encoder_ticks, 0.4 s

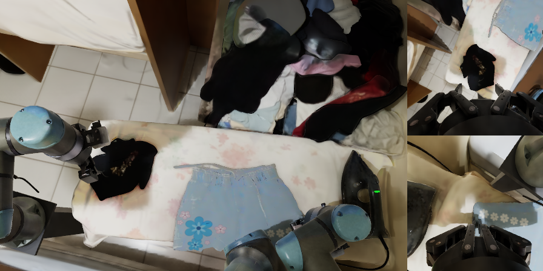R joints 45 -115 159 -134 -90 -78, 238 -444 26, 0 0 -100, -55 83 0, 9. L joints 23 -116 135 -109 -90 -190, 235 190 164, 0 1 -100, -83 -56 -1, 88. Camera 161 -147 984, 26 7 -96, 27 -96 0
2560,736,3855,519,1023,1162,9,2314,725,3583,813,1027,-113,88

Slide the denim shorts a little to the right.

2557,736,3855,518,1023,1159,3,2314,725,3583,813,1027,-113,87
